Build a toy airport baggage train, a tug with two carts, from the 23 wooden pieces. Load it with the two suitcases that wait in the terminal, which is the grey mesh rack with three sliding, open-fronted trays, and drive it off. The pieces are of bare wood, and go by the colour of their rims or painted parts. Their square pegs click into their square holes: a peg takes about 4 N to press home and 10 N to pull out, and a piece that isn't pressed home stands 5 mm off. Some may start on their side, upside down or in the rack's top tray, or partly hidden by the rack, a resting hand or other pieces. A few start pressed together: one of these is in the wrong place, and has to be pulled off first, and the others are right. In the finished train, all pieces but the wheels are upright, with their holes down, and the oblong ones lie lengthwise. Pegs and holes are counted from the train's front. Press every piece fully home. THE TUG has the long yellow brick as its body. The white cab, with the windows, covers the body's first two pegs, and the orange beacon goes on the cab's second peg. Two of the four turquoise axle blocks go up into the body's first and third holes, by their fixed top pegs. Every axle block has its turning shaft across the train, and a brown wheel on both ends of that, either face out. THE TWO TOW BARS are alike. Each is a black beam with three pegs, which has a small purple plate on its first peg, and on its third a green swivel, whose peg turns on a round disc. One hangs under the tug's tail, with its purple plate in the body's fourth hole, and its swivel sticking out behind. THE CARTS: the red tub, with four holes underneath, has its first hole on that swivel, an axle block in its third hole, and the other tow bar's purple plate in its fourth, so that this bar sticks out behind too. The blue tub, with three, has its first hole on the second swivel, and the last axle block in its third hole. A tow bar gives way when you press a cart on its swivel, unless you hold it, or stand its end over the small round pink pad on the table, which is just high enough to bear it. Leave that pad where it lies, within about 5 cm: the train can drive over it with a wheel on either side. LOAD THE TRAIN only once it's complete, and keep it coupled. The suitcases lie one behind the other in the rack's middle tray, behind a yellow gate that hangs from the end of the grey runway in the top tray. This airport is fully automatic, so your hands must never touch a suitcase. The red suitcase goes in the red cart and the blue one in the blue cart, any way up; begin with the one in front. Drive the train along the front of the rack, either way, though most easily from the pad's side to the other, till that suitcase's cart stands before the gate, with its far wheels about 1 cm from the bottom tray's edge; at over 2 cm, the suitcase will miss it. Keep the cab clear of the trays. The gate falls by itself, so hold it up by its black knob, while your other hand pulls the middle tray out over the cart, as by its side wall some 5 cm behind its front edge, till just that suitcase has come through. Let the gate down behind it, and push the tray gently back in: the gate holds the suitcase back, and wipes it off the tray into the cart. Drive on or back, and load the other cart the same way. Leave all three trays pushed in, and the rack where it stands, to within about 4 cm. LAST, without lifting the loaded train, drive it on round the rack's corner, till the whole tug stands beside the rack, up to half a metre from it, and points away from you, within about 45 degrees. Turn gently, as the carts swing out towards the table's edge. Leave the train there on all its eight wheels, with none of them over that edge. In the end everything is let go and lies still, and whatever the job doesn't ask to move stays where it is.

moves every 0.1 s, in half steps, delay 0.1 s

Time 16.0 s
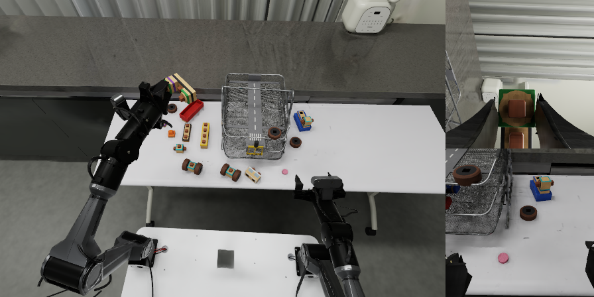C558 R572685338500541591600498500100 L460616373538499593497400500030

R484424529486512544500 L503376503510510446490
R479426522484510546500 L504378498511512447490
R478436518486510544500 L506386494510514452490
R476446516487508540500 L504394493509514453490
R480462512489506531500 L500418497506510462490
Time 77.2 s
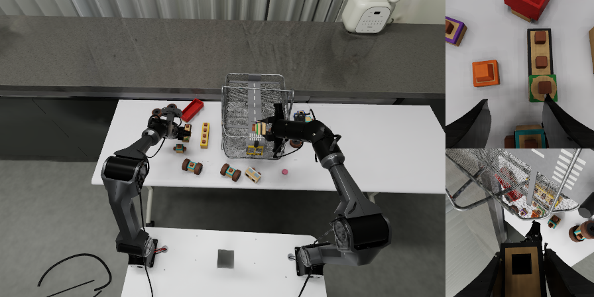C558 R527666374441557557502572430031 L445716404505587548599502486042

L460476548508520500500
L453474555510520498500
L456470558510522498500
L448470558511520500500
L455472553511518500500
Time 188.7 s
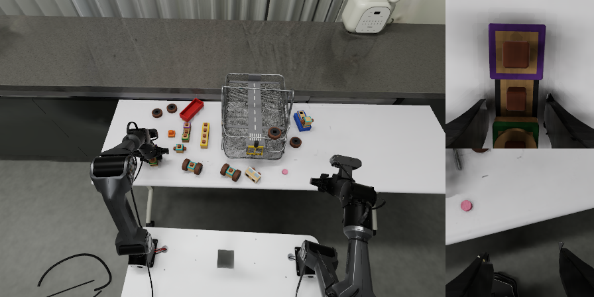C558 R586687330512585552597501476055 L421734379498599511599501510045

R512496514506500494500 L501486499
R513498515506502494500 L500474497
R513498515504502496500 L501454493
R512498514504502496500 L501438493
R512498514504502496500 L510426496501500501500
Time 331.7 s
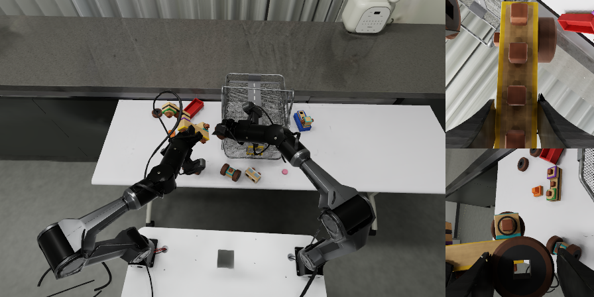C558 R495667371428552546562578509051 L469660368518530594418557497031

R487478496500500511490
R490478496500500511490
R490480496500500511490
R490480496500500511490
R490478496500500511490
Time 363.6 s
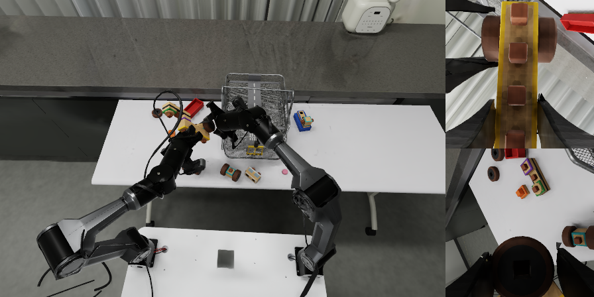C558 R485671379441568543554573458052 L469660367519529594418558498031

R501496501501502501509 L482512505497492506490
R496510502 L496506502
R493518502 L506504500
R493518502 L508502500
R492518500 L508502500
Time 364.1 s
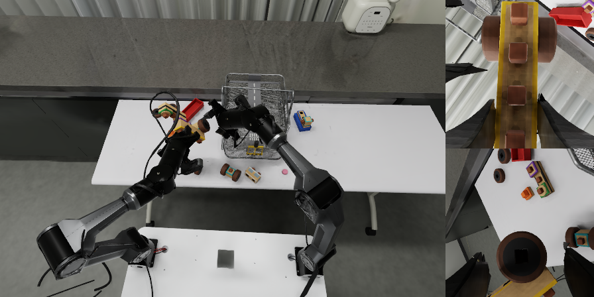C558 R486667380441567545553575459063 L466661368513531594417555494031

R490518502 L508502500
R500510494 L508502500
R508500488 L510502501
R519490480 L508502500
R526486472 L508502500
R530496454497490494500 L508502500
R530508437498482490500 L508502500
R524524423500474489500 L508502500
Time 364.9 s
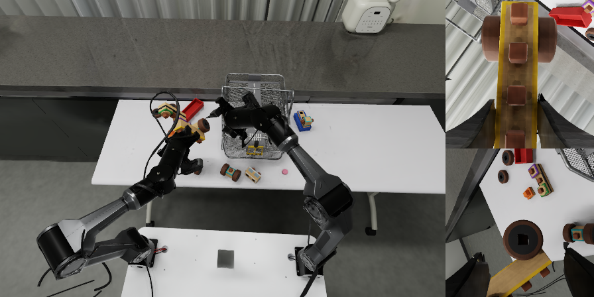C558 R493660374440566546554575462063 L466661368513531594417555494031

R516536416500470489500 L508502500
R509542423500470489500 L507502501
R509548423501470490517 L506500500
R511550422500470492517 L506500500
R511552425500470492509 L506498500
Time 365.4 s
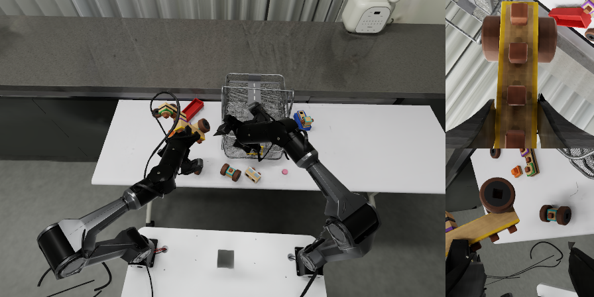C558 R499660358437567539564573479075 L466661368513531594416555493031

R507558426501466493500 L504498501
R502566425503462491500 L504498501
R494560448498472493500 L506498500
R485564464500470494500 L504504501496498490490
R477570472501466496500 L501512501492494482490
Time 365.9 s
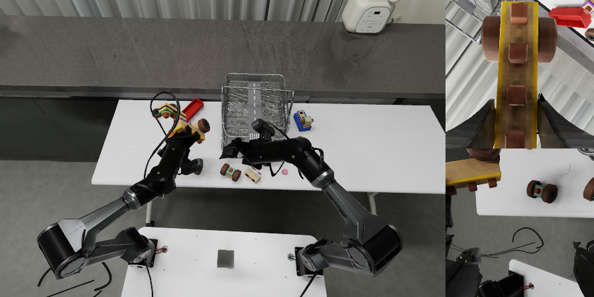C558 R504665343432567530570571502079 L466661368513531594417555493031

R472578471506460497500 L499518504485488472490
R471578470508458497500 L496522504482484466490
R474576470510458498500 L494524506481480462490
R475574468511458500500 L493524504481478459490
R477574467511460503500 L493522504481478459490
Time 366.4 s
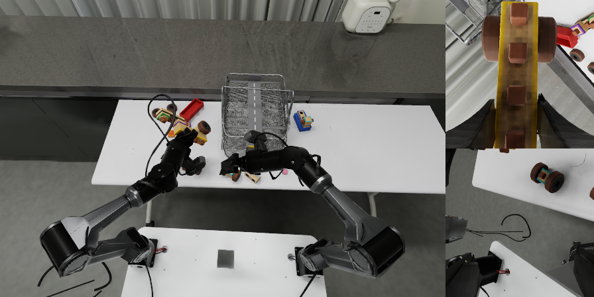C558 R502673337427565521568567530079 L465666368510539591429567479031

R478574465513460504500 L494522503481476459490
R481572465514462505500 L499522501481476459490
R484572465514464505500 L500522500482476461490
R485570464516466507500 L500522500483478459490
R486570462516468507500 L503520500483478459490
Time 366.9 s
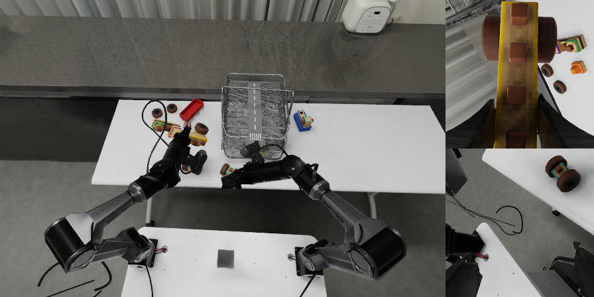C558 R501682332421560515555557561079 L463672369504550587453577457031

R488570466517470508500 L506520500483476459490
R487570471517470508500 L508520500482476458490
R475568501516474507500 L510518498483478459490
R461568526511476505500 L510516498486478462490
R460564528502482504500 L510510498491484469490
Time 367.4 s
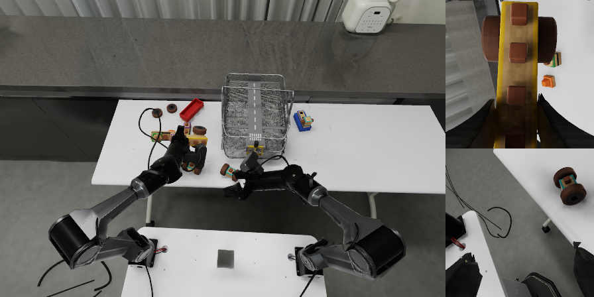C558 R501690332418554516541538583079 L462678368501560580481579441031

R460564534500484506500 L511508500492486470490
R457564536500484506500 L514506500492486470490
R456566538502484507500 L517506500491486469490
R457570536500484506500 L518510498488482466490
R460570534502486507500 L517512497486478462490
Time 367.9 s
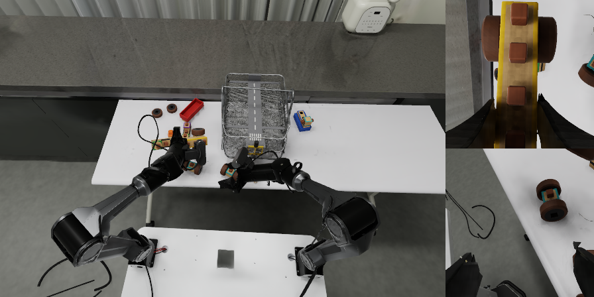C558 R496700345418554519536522591079 L461682367500566575502575434031

R468552511495488509500 L520514497486476459490
R474532489488490510500 L520514497486474459490
R477516475483490512500 L523512497488474458490
R477512469480490512500 L524512498488474458490
R477514469479492513500 L525510497486474456490
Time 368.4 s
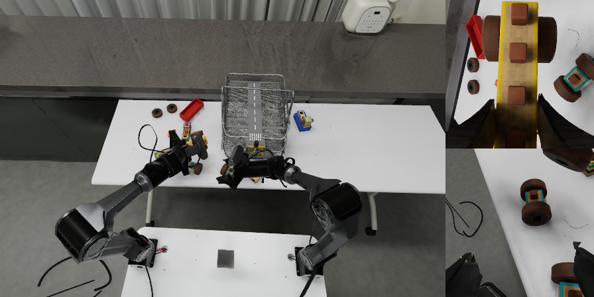C558 R494706352419555521534514593079 L462686365501574567530564429031

R478516468479492513500 L527508498486474456490
R478516468479490513500 L528508496488472458490
R478516468478490512500 L530508498488472458490
R478516465478490512500 L530508498488472458490
R478514465478490512500 L531508499486472456490
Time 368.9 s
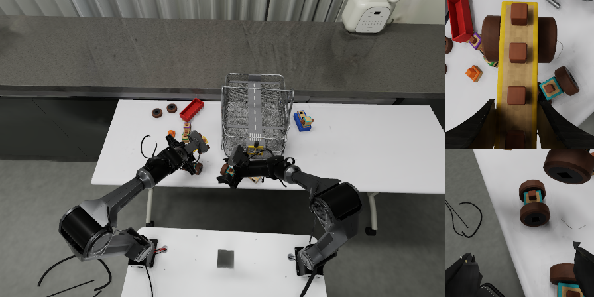C558 R494706352419555522534514593079 L463691364504581558557546432031

R476514464478490512500 L534512499488470458490
R476514464478490512500 L534518499488470458490
R478514465478490512500 L533522501488468458490
R478514465478490512500 L533522503489470459490
R476514464478490512500 L531514505495478468490
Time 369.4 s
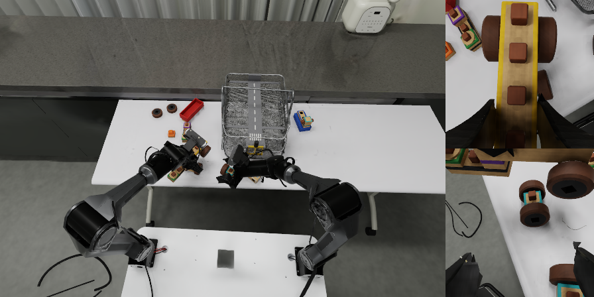C558 R494706353419555522534514593079 L465696362507587549579525444031

R476514464478490512500 L530510506498482470490
R478514465479490513500 L528506505499484472490
R478514465479490513500 L528508505499482472490
R478516465478490512500 L527506506499484472490
R476516464478490512500 L528504508499484472490
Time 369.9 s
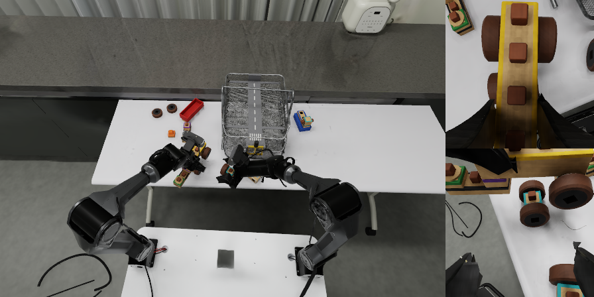C558 R494706353419555522534514593079 L467701361510589544589512456031

R476514464478490512500 L528504508498484473490
R476514464478490512500 L528502508499484475490
R476514464478490512500 L524498509504490479490
R476516464478490512500 L523492511507494481490
R476516464478490512500 L521490509507498484490
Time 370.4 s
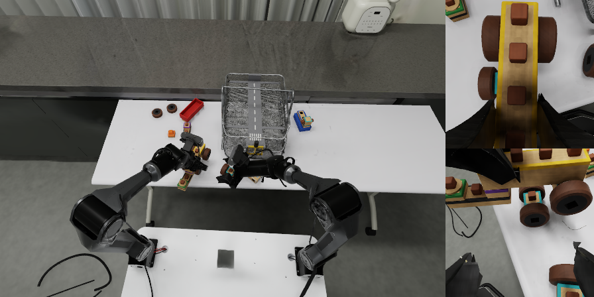C558 R494707352419555521534515593079 L467704361511590542593506463031

R478510465480490512500 L521488509507498484490
R478504465483490512500 L521488509508500486490
R478504465483490512500 L521488509508500486490
R482502469486492512500 L521488509508500486490
R485500472488492510500 L521488509508500486490
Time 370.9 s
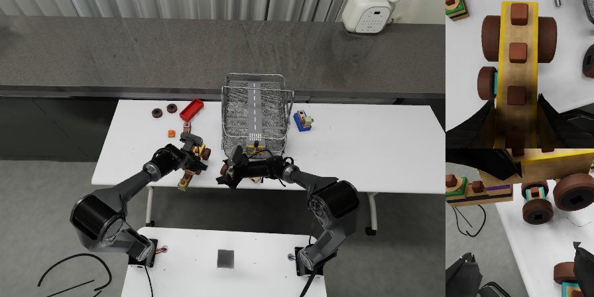C558 R494708352419555520534517592079 L467704361511590541593505463031

R485502472488492510500 L521488509508500486490
R484502471488492510500 L523488511508500486490
R484502471488492510500 L523488511508500486490
R485502469489490509500 L523486511508500486490
R485504469489490509500 L521486509508500486490
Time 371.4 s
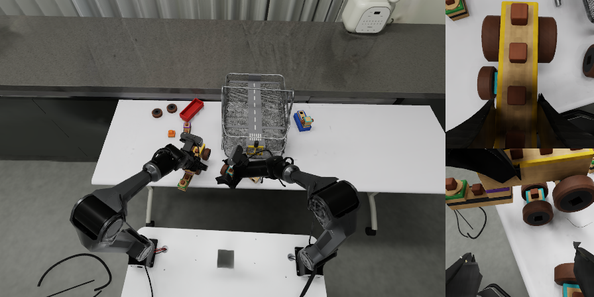C558 R493708352418554520535518592079 L467704360511590541593505463031

R485504469489490509500 L521486509508500486490
R485504469489490509500 L523488511508500486490
R485502469489490509500 L523488511508500486490
R485502469489490509500 L523486511508500486490
R488502475490492507500 L521486509508500486490
R490500479492494506500 L521486509508500486490
R488500480492494506500 L524488509508500486490
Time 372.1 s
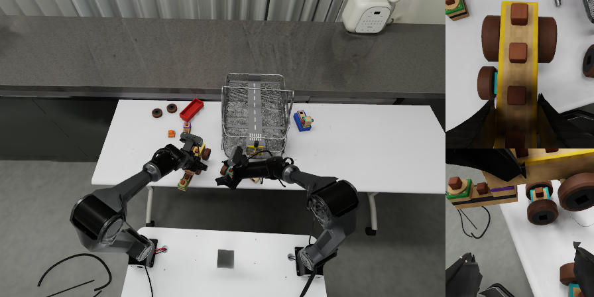C558 R493708351418554518533520592079 L467704360511590541593505463031

R490500479492494506500 L523488511508500486490
R490500479492494506500 L521486509508500486490
R490500482492494506500 L521486509508500486490
R491500480492494506500 L523488511508500486490
R491500480492494506500 L523486511508500486490
R488500480494494506500 L521486509508500486490
R488500480494494506500 L521488509508500486490
R491500480492494506500 L521488509508500486490
R491500480492494506500 L523486511508500486490
R491502480492494506500 L524486509508500486490
R491500480493494504500 L516488515508500483490
R491500480493494504500 L506492522509498481490
R491500480493494504500 L492500526508498483490
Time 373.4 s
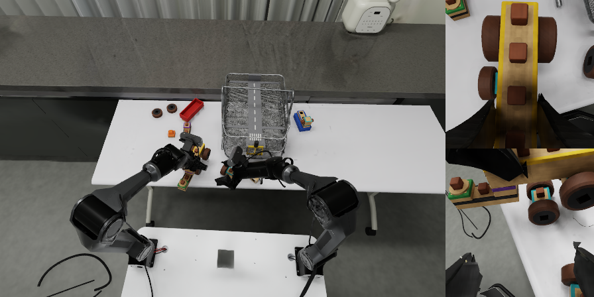C558 R493708351418554518533521592079 L467704361512590541593504464031

R491502480494494506500 L484506526508500486490
R491500480494494506500 L493500521508500486490
R493500485494494506500 L505508518510500487490
R491498486494494506500 L513512518510500487490
R491498486496494504500 L516516518510500487490
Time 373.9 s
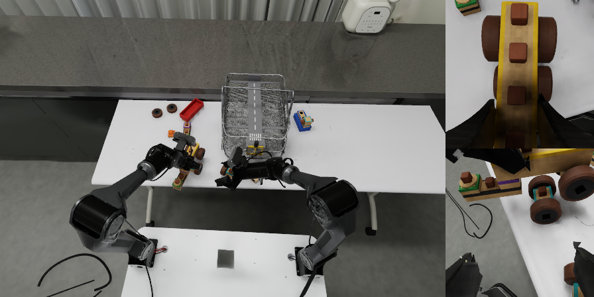C558 R493708350417554517533522592079 L461708363512591541593503464031

R493498487496496504500 L519508518510500487490
R493500487496496504500 L520504516511498486490
R494498489496496504500 L522502515511498486490
R493498490496496504500 L522504515511498486490
R494498489496496504500 L523504514511498486490
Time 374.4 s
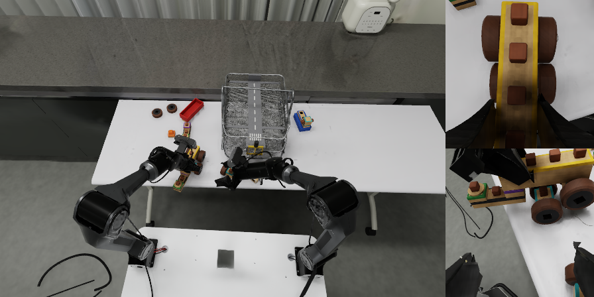C558 R492708350417553516532522592079 L461713363513591540593503463031

R493498487496496504500 L522496515511498486490
R493498487496496504500 L522492515511498486490
R493500487496496504500 L519490515510498487490
R493498490496496504500 L520492516510498487490
R494498489496496504500 L520492516510498487490
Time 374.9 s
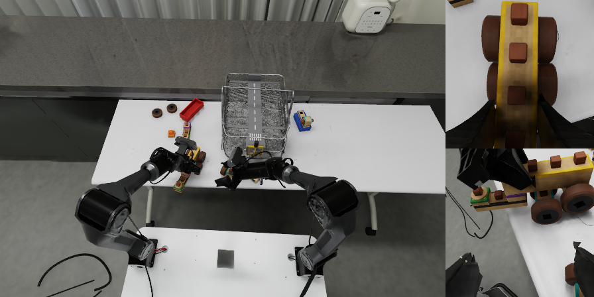C558 R492708350417553516532522592079 L461715363513591540593503463031

R494498489496496504500 L520490516511498486490
R493500487496496504500 L520488514511498486490
R493498487496496504500 L520486514511498486490
R493498487496496504500 L519486515510496487490
R494500489496496504500 L519484515511496488490
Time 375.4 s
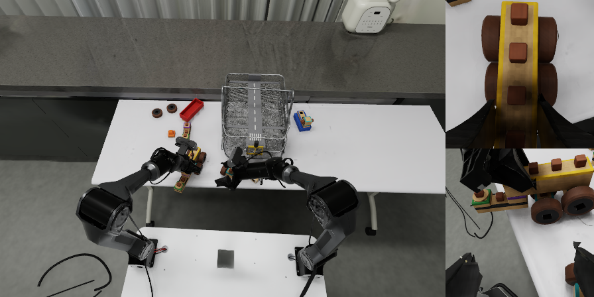C558 R492708350417553516532522592079 L462715363513591540593503463031

R493498490496496504500 L519484515511496488490
R493498490496496504500 L519484515511498486490
R493498487496496504500 L519484515511498488490
R493498487496496504500 L519484515511500488490
R494500489496496504500 L519484515511498488490
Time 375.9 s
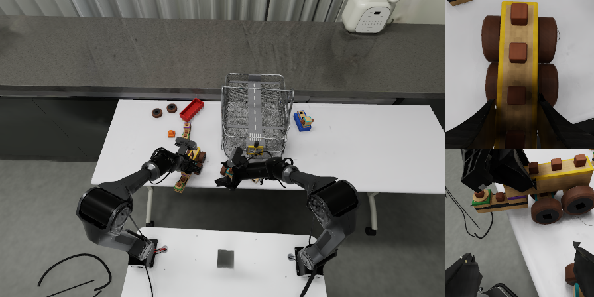C558 R492708350417553516532522592079 L461716363513591540593503464031

R493500490496496504500 L519484515511498488490
R494498489496496504500 L519484515511498488490
R493498487496496504500 L519484515510498487490
R493498487496496504500 L519484515511500488490
R493498487496496504500 L519484515511500488490
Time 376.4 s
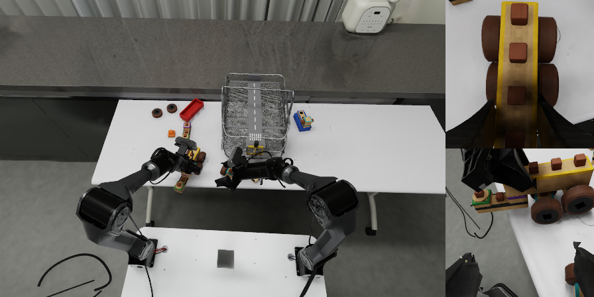C558 R492708350417553516532522592079 L461716363513591540593503464031

R494498489496496504500 L519484515511498488490
R493498490496496504500 L519484515511498488490
R494500492496496504500 L519484515512498487490
R494500492496496504500 L519484515511500488490
R494498492 L519484515511500488490
R494498492 L519484515510500487490
R494498492 L519484515510498487490
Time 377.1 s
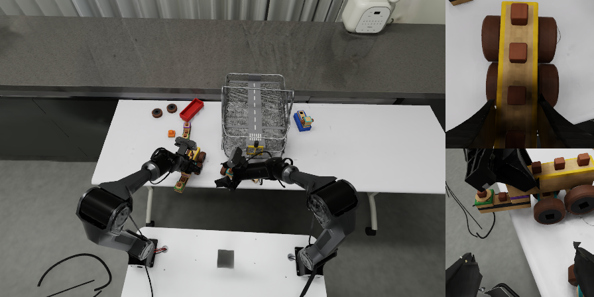C558 R492709349417553515531523592079 L461716363513591540593503464031

R494498492 L519484515511498488490
R496498493 L520484514511498486490
R496498493 L519482515511498486490
R494498492 L517486511508500491490
R494498492 L516488507506500494490
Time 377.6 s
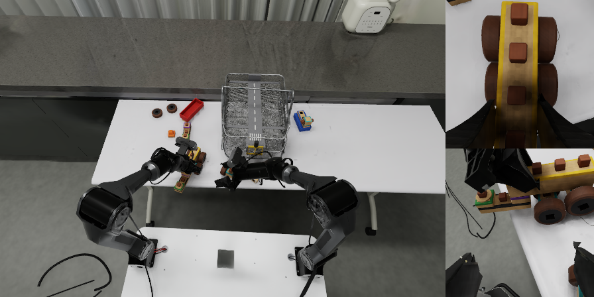C558 R492708349417553515531523592079 L462716363513591540593503463031

R496498493 L514488508507500493490
R496498493 L516486510505498491490
R496498493 L517488511507498490490
R494498492 L517488511507500490490
R496498493 L517488511507500490490
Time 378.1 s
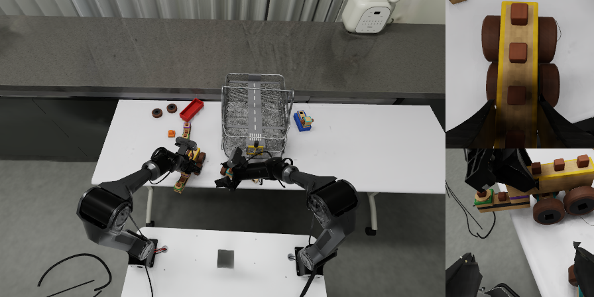C558 R492708349416553515531523592079 L461716363512591539593503463031

R496500493 L517490511507498490490
R496500496 L517488511507498490490
R496500496 L516488510507498490490
R496500496 L517488508507498490490
R496498496 L517488508507498490490
R496498496 L517488508507498490490
R496498496 L517488508507498490490
R496498496 L517488508507500490490
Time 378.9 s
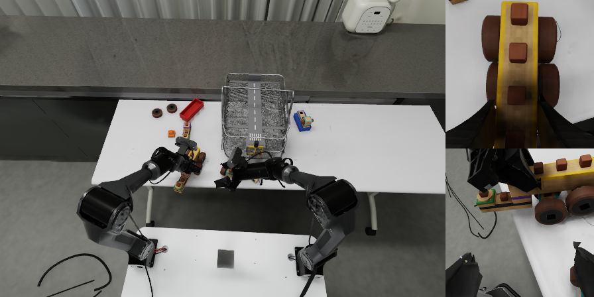C558 R492708349416553514531524592079 L461716363512591539593503464031

R497498497 L517488508507500490490
R497498497 L517488508507500490490
L516488510508500491490
L516488510508498491490
L516488510507498490490
L519488509507498490490
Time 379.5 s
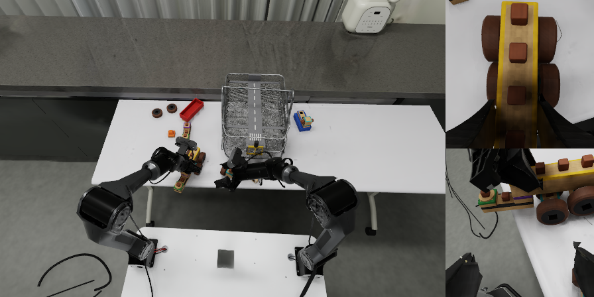C558 R492708348416552514530524592079 L461716363512591539593504463031

L519488509507500490490
L517488508507500490490
L517488508507500490490
L517488508507500490490
L517488508507500490490
L517488508507498490490
L517488508507498490490
L517488508507498490490
L517488508507498490490
L517488508507498490490
L517488508507500490490
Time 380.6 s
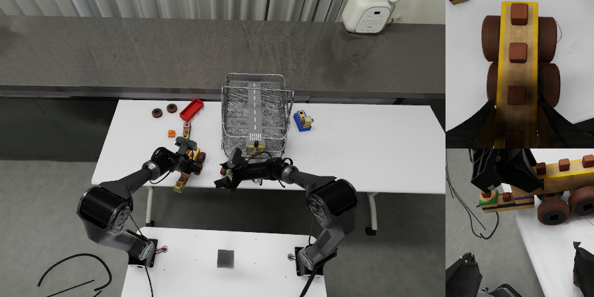C558 R492708348416552513530525592079 L461716363512591539593504464031

L517490508507500490490
L514484508507500490490
L512480508507500490490
L512480508507500490490
L514480505508500488490
L514482508508498488490
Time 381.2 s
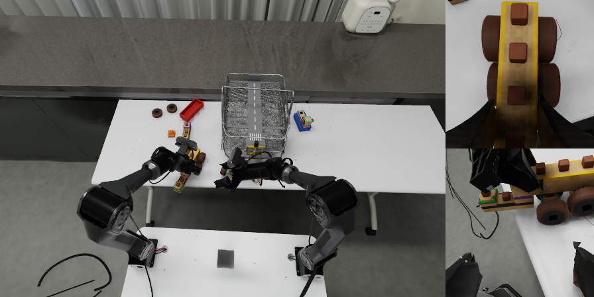C558 R492708348416552513530525592079 L461716363512591539592504462031

L514482508508498488490
L516484510508498488490
L516484510508498488490
L516484510508498488490
L516486510508496488490
L516486510508498488490
L514486508508498488490
L514486508508498488490
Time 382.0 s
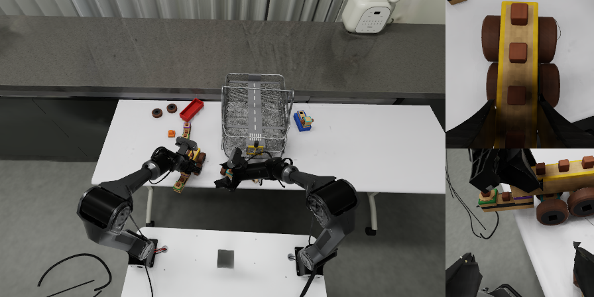C558 R492708348416552513530525592079 L461716363512591539592504462031

L513486510508498488490
L513486510508498491490
L512486511508498491490
L512486511508498491490
L512486511508498491490
L513486510508498491490
L513486510508498491490
L512486511508498491490
L512486511508498491490
L512486511508498491490
L513486510508498491490
L512486511508498491490
L512486511508498491490
L512486511508498491490
L513486510508500491490
L513486510508500491490
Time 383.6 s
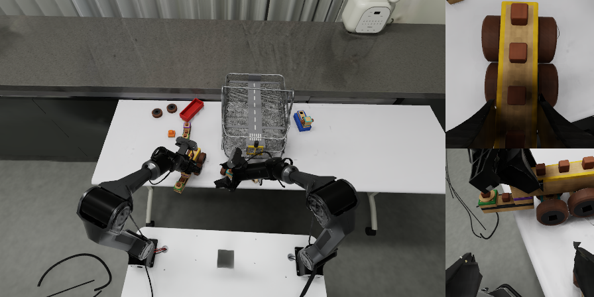C558 R491708348416552513530525592079 L461716363513591539593503462031

L512486508508498491490
L509488508507498493490
L509488508507498493490
L509488508507500493490
L507488507507500493490
L509488508507498493490
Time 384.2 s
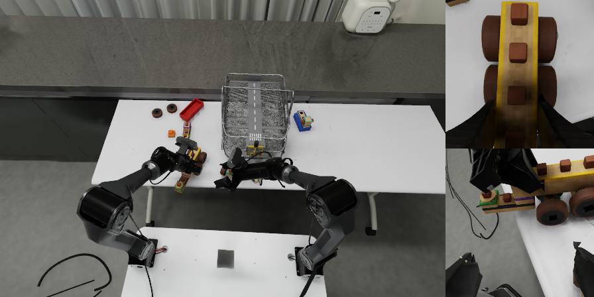C558 R491708348416552513530525592079 L462716363514591539593502462031

L509488505507498493490
L510488507507498493490
L509488508507498493490
L509486508508498494490
L509488508508498494490
L509488508507498493490
L507488507508500494490
